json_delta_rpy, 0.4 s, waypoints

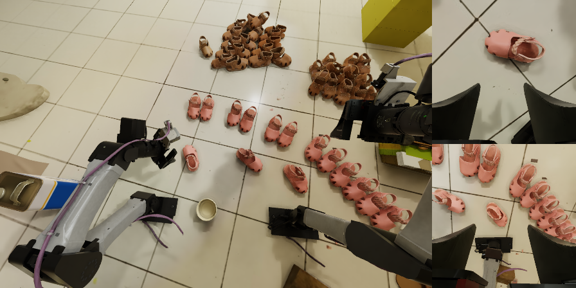R 267 -361 315, 47 -3 -88, -3 -100 2, 87. L 216 240 134, 35 -46 -82, -78 -63 2, 72. Camera 57 4 728, 34 7 -94, 9 -100 -4

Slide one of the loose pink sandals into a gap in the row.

{"left": {"position": {"x": -4.5, "y": -17.3, "z": -9.1}, "rotation": {"roll": -2.3, "pitch": -2.6, "yaw": -6.9}, "grip": 0.79}}
